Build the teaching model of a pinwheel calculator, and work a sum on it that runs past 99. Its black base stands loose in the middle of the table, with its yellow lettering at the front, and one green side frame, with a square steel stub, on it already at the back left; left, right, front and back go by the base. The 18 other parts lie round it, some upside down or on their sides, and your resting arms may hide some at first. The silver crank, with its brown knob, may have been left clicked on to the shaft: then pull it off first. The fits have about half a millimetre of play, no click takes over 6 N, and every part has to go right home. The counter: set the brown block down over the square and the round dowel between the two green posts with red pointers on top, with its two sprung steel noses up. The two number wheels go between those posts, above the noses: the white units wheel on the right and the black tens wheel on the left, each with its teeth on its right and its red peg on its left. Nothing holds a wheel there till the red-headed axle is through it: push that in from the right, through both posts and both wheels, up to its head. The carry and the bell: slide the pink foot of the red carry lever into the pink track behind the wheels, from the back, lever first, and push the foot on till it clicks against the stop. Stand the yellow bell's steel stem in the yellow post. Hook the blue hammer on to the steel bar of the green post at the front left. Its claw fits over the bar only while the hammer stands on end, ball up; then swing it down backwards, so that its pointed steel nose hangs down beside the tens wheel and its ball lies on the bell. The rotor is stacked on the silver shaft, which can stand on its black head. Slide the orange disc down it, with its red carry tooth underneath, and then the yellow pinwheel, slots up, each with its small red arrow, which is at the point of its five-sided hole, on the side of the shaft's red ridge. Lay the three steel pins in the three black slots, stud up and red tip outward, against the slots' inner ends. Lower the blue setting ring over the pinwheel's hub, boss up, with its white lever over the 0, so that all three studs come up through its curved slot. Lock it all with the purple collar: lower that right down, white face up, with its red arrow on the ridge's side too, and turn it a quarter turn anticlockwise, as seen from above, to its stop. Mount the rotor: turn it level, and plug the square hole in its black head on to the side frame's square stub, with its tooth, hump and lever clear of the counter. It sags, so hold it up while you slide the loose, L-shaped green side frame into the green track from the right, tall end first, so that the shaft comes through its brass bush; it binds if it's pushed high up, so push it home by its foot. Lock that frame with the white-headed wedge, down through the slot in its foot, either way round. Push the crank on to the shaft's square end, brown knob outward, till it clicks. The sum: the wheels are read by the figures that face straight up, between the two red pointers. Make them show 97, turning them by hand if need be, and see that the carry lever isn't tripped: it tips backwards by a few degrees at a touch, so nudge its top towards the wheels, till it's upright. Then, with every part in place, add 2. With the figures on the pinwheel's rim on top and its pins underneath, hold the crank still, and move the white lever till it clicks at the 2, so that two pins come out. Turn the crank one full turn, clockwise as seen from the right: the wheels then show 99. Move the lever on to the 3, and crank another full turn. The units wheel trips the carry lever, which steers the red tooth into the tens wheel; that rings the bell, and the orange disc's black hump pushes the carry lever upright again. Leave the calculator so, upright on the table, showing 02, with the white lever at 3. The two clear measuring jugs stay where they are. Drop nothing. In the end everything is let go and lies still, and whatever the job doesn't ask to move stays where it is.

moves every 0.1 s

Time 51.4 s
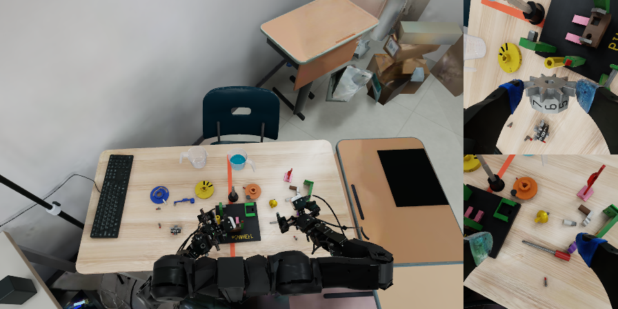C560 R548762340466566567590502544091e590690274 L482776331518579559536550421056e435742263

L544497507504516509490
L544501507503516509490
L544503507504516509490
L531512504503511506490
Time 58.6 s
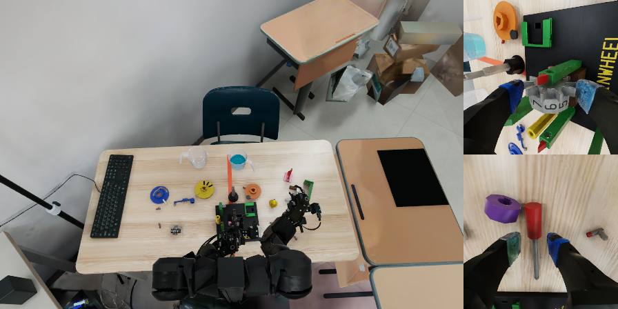C560 R565807342505600500509499400028e530739300 L505790334522578558507558419056e447747275

R500509500e497495508
R500507501
R498508500
R500508500
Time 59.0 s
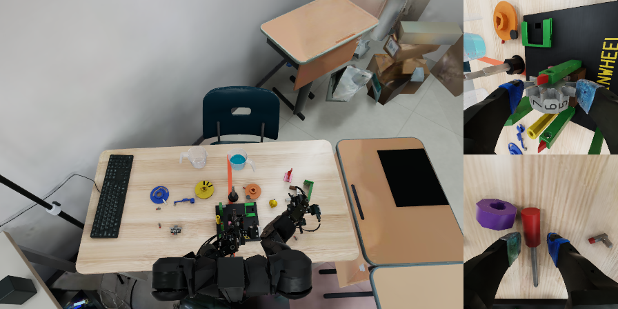C560 R565810342505600499509499400028e530738302 L505790334522578558507558419056e447747275

R500507500
R502503501
R502501501e499497504
R501501500501499500479
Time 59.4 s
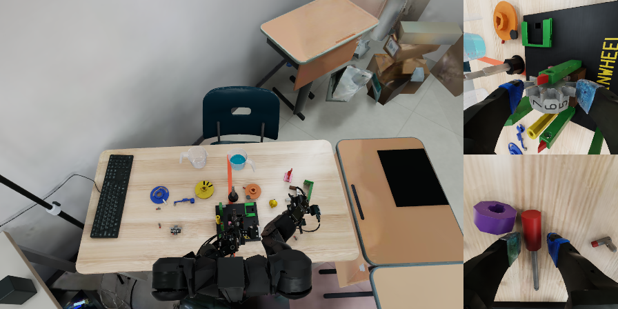C560 R565811342505600500509499400023e531737303 L505790334522578558507558419056e447747275

R501500500501499500479
R500500500500499500490
R501500499500500500490
R500500499500500500490
hold
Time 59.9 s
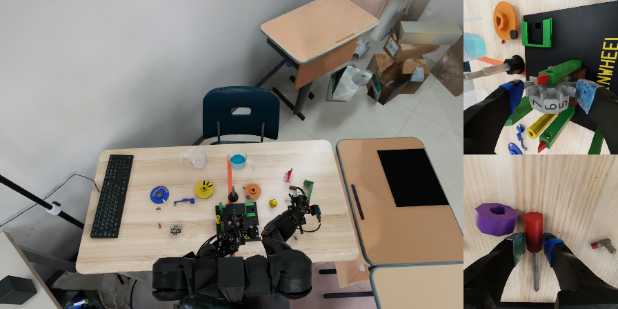C560 R565811342505600500509500400018e530737303 L505790334522578558507558419056e447747275

hold
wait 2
R501486499
R502472499500501501490
R507470497503498501490
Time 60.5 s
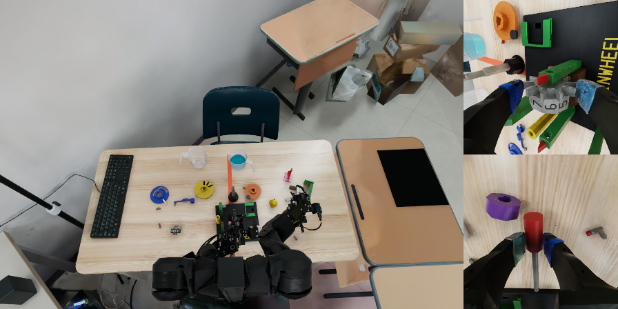C560 R565804343502600501510501401018e528737302 L505790334522578558507558419056e447747275

R511474494506493502490
R510484491505486497490
R509489494505482492490e492507485
R503493496505479488490
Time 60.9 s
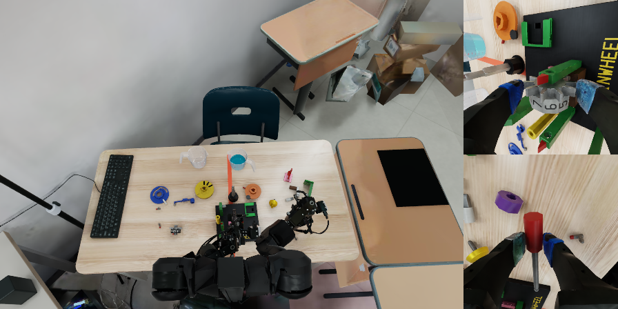C560 R568797340507599510532507405018e526740296 L505790334522578558507558419056e447747275

R506494495505478484490
R507494494505475481490
R507493495505474479490
R506494496505474479490
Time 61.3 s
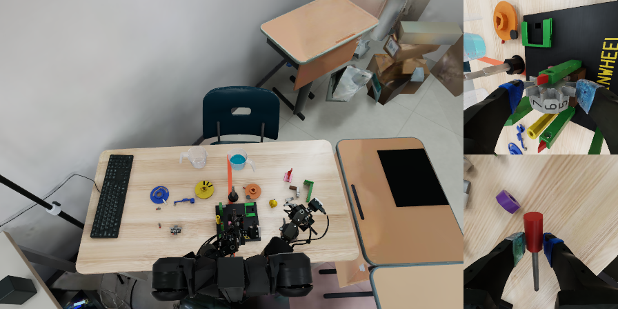C560 R570795338528593522564498423018e527745280 L505790334522578558507558419056e447747275

R506494495504473479490
R506494495504474479490e518503456
R507495494504474479490e526500455
R510495493502473478490
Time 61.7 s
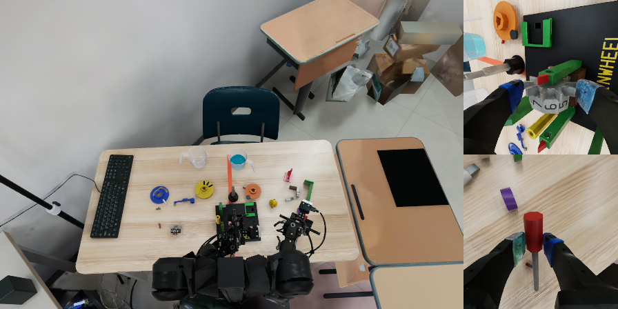C560 R571794336541583538584482448018e531746265 L505790334522578558507558419056e447747275

R508496493501473479490
R506497494500473480490
R507498493498473480490e539487472
R507498494496472480490e543485477
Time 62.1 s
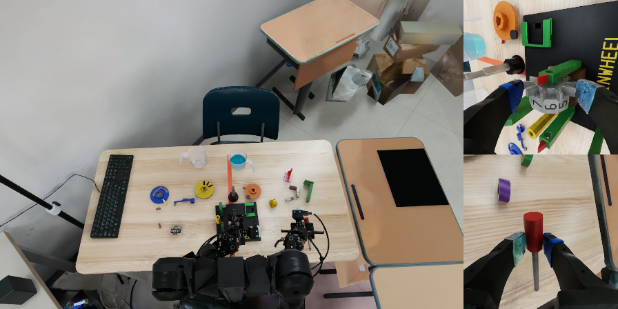C560 R574793333545571554588457483018e541743252 L505790334522578558507558419056e447747275

R507499494495471480490
R505501494495472482490
R505502494495472483490
R505502494495471483490
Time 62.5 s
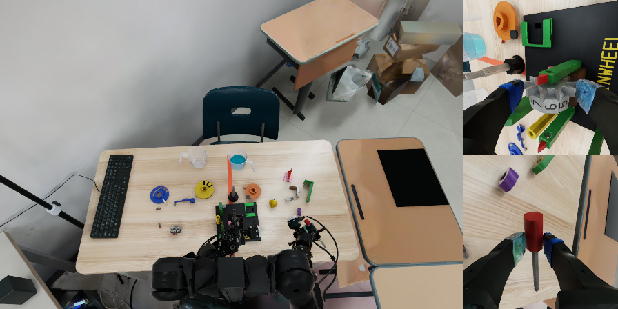C560 R576792331536562570570432524018e556736246 L505790334522578558507558419056e447747275

R505503494496470483490
R504504494496469485490
R504504494495470486490
R505503495494470486490
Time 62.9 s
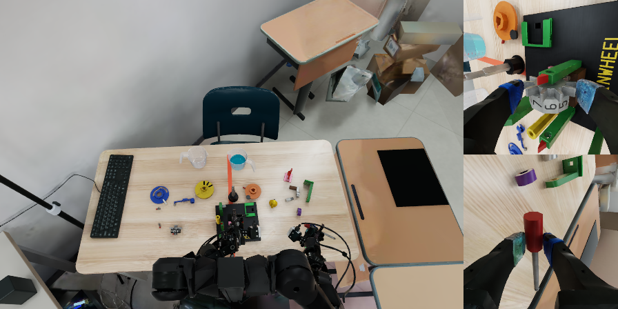C560 R577793330517560578537423552018e567728246 L505790334522578558507558419056e447747275

R504504495493470486490
R504504494492470486490
R504504494491470487490
R505504494489470488490
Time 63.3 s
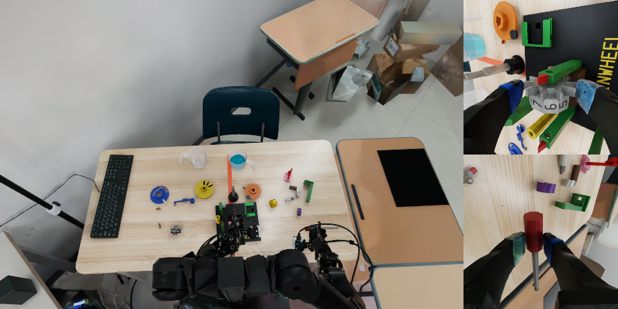C560 R577794327495568573495427568018e577720251 L505790334522578558507558419056e447747275

R506504494487471488490
R506505494485472488490
R506504497484473488490
R508505496482474488490
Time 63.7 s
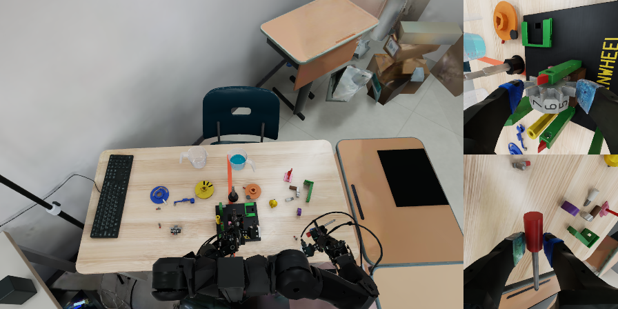C560 R579797324482585549455448573018e584714260 L505790334522578558507558419056e447747275

R509506494481476487490
R509508494484476488490
R508509495487476491490
R508509495489479492490
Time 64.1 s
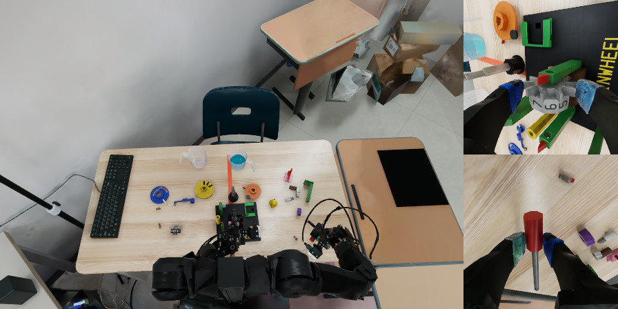C560 R583800321484596522425474560018e585714270 L505790334522578558507558419056e447747275

R507508497491481494490
R502508497491482495490
R504507498492483495490e498502519
R503506499493483495490e498499520
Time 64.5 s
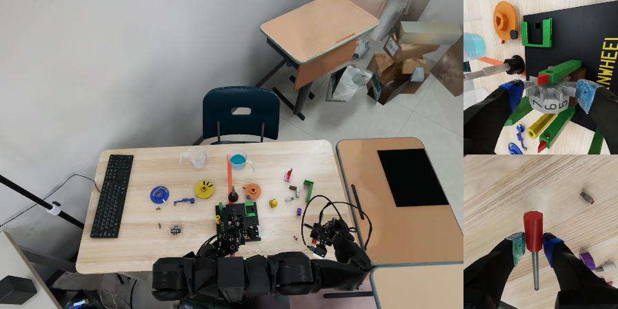C560 R584804319488599506409487540018e584716276 L505790334522578558507558419056e447747275

R505506497492483493490
R504512499495488495490
R501519500497492497490
R502513499498497498490
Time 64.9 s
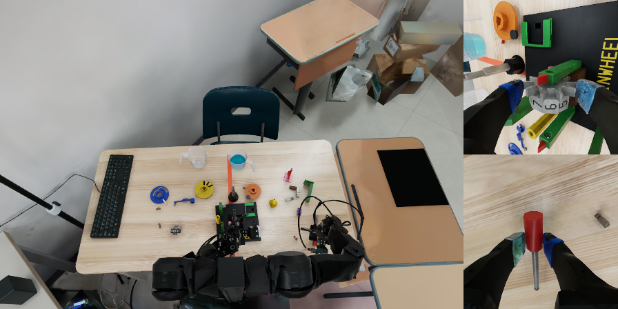C560 R584808318494600497404495527018e582717283 L505790334522578558507558419056e447747275

R502503501
R502499501
R502499501
R502499501
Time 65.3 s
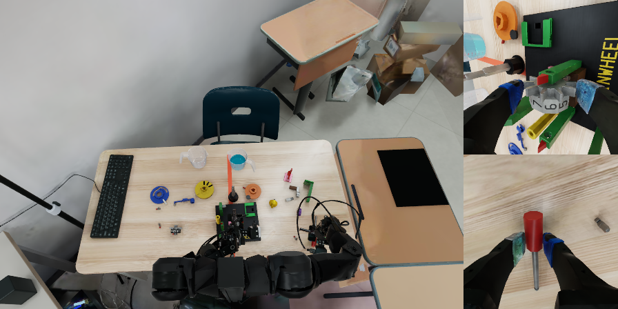C560 R584810318494600496404495526018e582718284 L505790334522578558507558419056e447747275

R502499500
hold
hold
R502502501
R502504501
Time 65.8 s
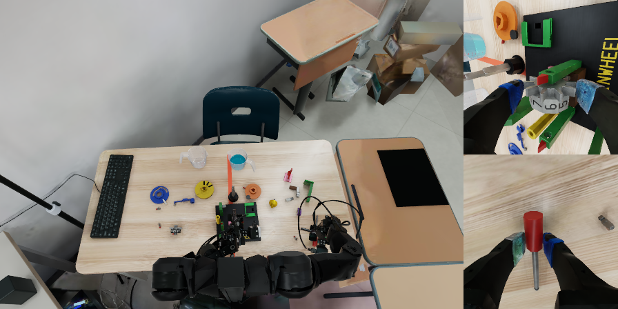C560 R585810318495600497404496527018e582718284 L505790334522578558507558419056e447747275

R501505501
R497507501
R498504501e499498507
Re501496505
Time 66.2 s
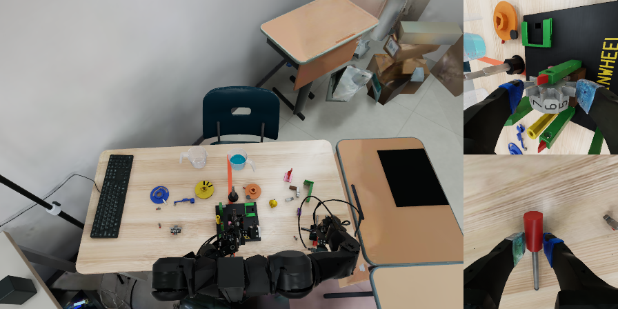C560 R586811319495600497404496527018e581718286 L505790334522578558507558419056e447747275

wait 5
R500500500
hold
hold
hold
R500500500500500500516
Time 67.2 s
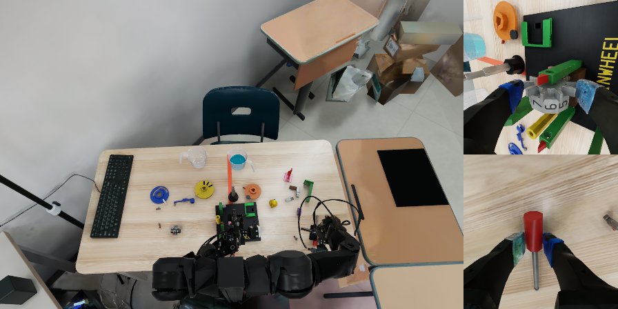C560 R586811319495600497404496527020e581718286 L505790334522578558507558419056e447747275

R500500500500500500516
R500500499500500500511
hold
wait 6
R501487501
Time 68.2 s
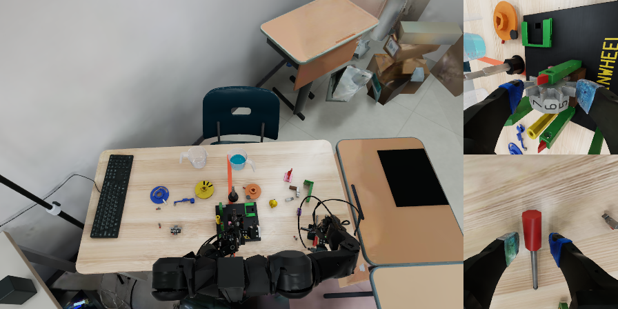C560 R585810319494600498404495526032e582717285 L505790334522578558507558419056e447747275

R502474500
R503476497505500498500
R500483498511501497500
R496492492515500496500
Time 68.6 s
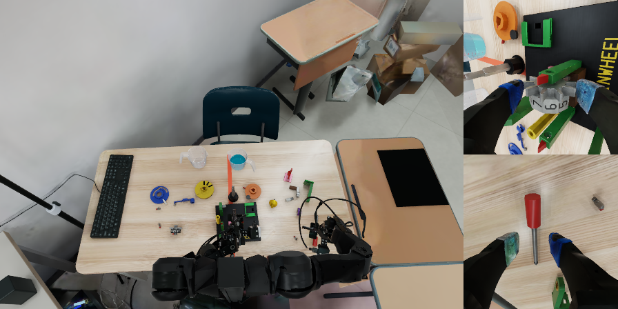C560 R586802320498599510404496526032e586709281 L505790334522578558507558419056e447747275

R497496488517500495500
R495498486517500495500
R495499486517500495500
R495501485516500495500
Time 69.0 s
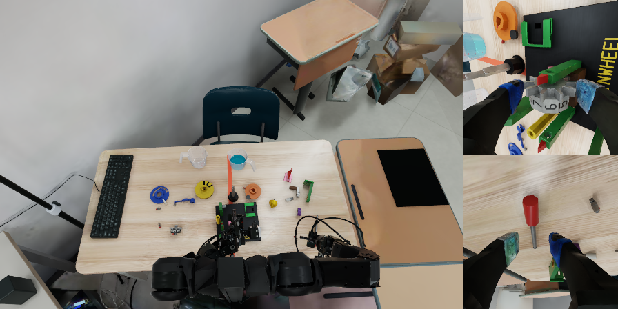C560 R584801318505594535403496526032e588704276 L505790334522578558507558419056e447747275

R497502485516501495500
R499502490509501497500
R499504491509501497500
R498504494515501496500
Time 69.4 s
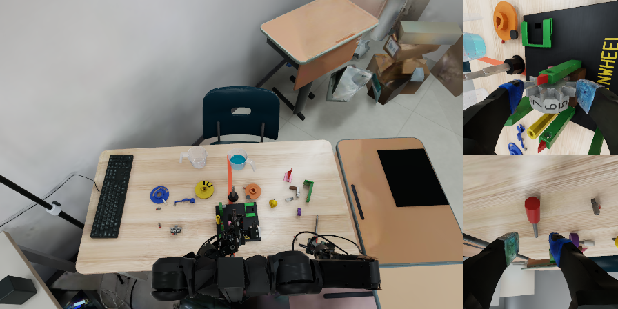C560 R584801315512582556403496526032e588706273 L505790334522578558507558419056e447747275

R498505492509500497500
R501507494504500498500
R503506502507501497500
R502508502507501497500
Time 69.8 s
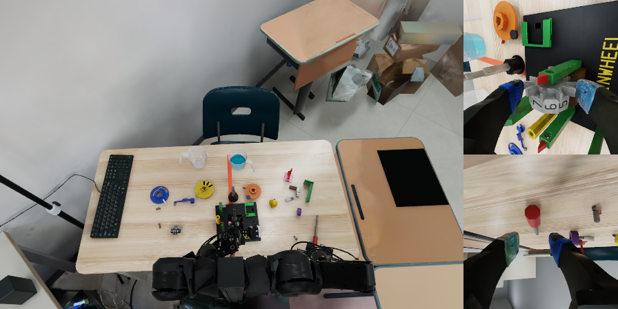C560 R583803314515576563404497527032e587710272 L505790334522578558507558419056e447747275

R501507500505500498500
R503503500
R502501499
hold
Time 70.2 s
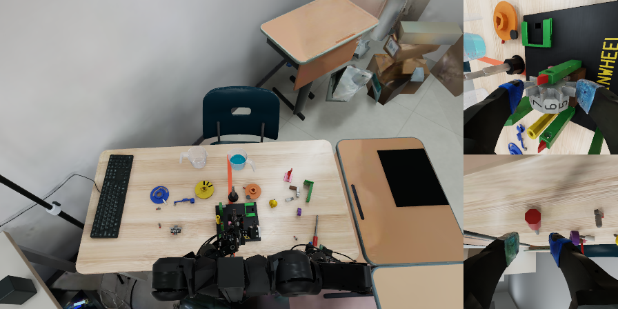C560 R584804314517574566404498527032e586713271 L505790334522578558507558419056e447747275

hold
R501505503
R503508506
R502506505
R502504507
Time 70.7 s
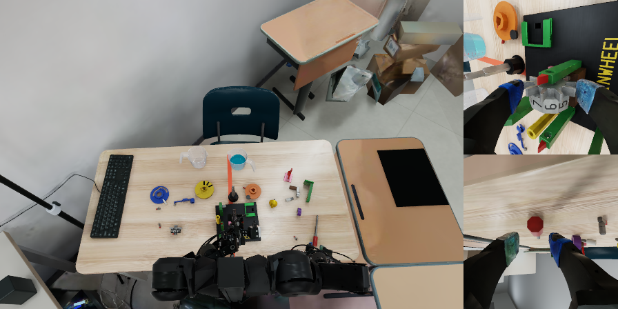C560 R585807314517574565404498526032e585715271 L505790334522578558507558419056e447747275

R502506507
R502506507
R502505507
R501505507
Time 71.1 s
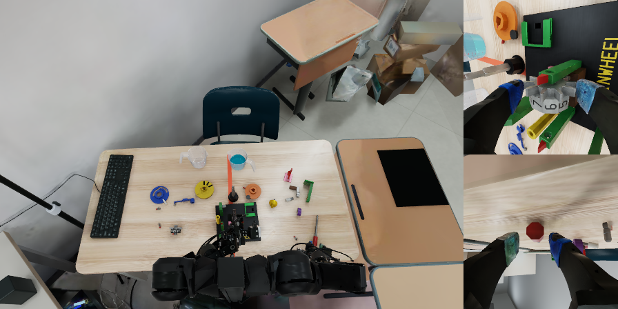C560 R585809316516574565404498526032e584717272 L505790334522578558507558419056e447747275

R501505507
R501505506
R501502504
R501500503
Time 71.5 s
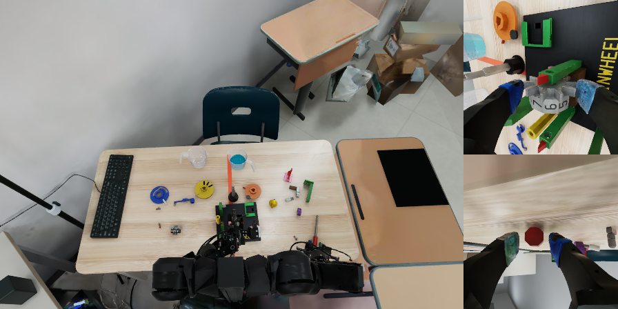C560 R585811318517574565404498526032e583719272 L505790334522578558507558419056e447747275

R501500502499499500474
R501500502499499500474
R501500502500500500487
R500500501500500500490
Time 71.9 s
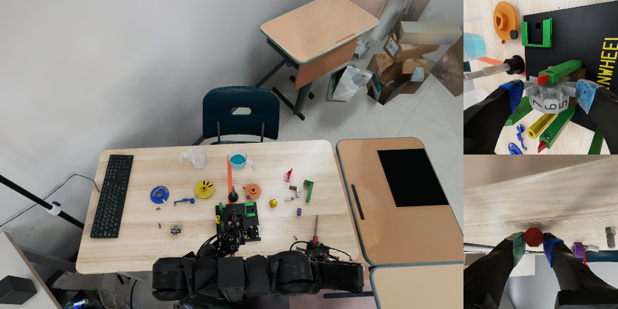C560 R585811318516574565403498526018e583718273 L505790334522578558507558419056e447747275

R501499501500500500490
R501499501500500500490
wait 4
R499488500501501501490
R499476500501502501490
R500475502505508504490
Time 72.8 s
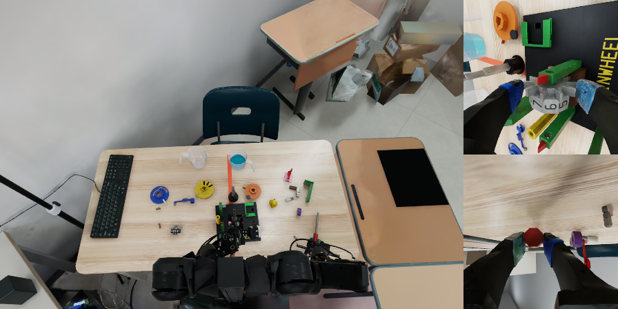C560 R585805320516573566404495529018e585715273 L505790334522578558507558419056e447747275

R497481500507513508490
R494483501509516511490
R491483502510517512490
R494480504512520512490
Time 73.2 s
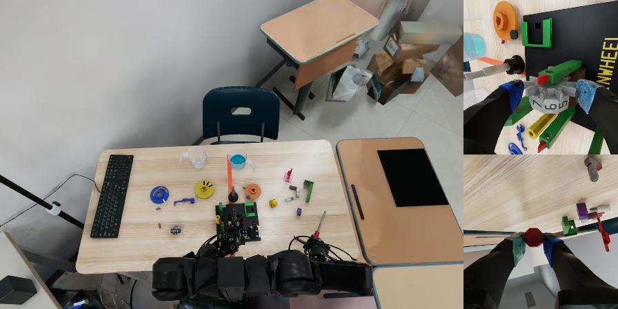C560 R583799320521568571414479546018e586712271 L505790334522578558507558419056e447747275

R492479504513523514490
R491481504513526514490
R490483504513527514490
R488486504512528515490
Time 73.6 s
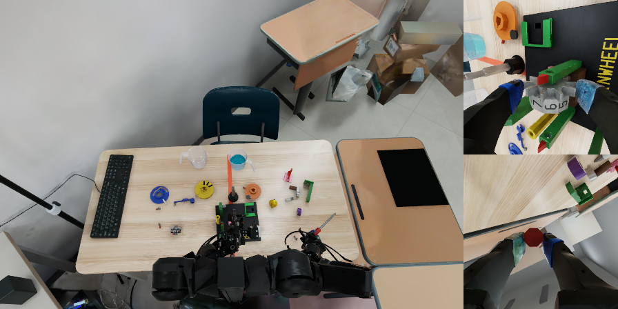C560 R580790323538558572446451569018e585714269 L505790334522578558507558419056e447747275

R488488504510528515490
R489489505509528516490
R489490505508529517490
R489490506506528517490e489518492
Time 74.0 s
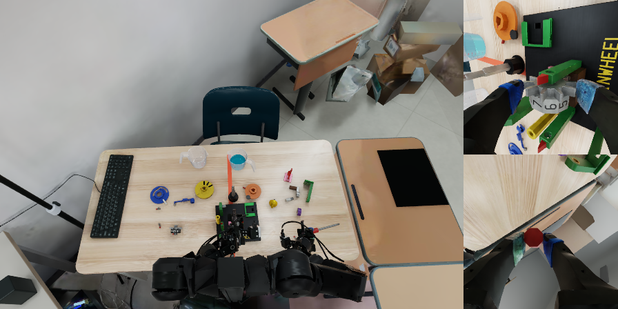C560 R576787324552562559491435576018e582719268 L505790334522578558507558419056e447747275

R488491506505528518490e488518493
R489492506503527520490
R488495504501526522490
R488492509501525522490
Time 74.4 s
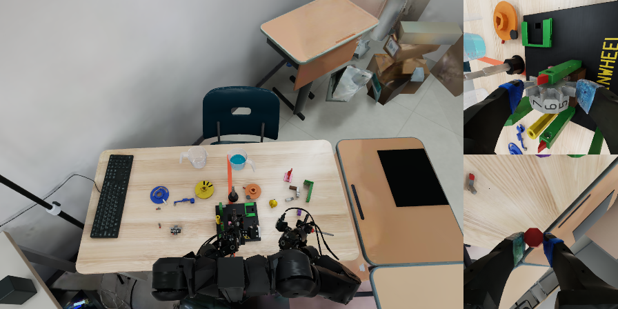C560 R571785325551576539540438568018e578725267 L505790334522578558507558419056e447747275

R487493509500524523490
R487496508498522524490
R487497507496522525490
R489498507496521525490
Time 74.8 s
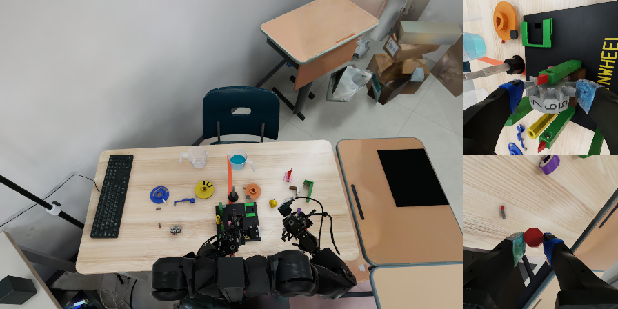C560 R564783328530593522578463550018e576729270 L505790334522578558507558419056e447747275

R489499507496520526490
R489501505496520526490
R490501505496521525490
R489503504495521526490e503496505
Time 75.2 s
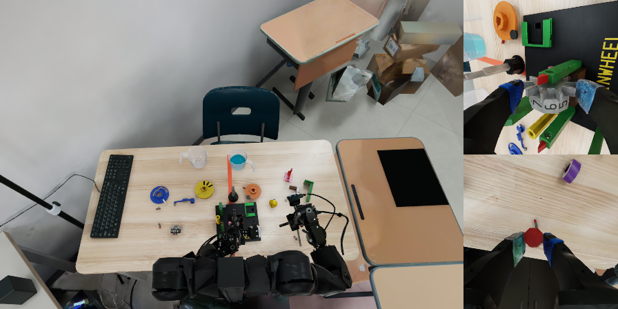C560 R558783331496599513597501524018e574731271 L505790334522578558507558419056e447747275

R489503505495522526490e506494504
R494503505495522523490
R491504504496523524490
R489505505496523525490
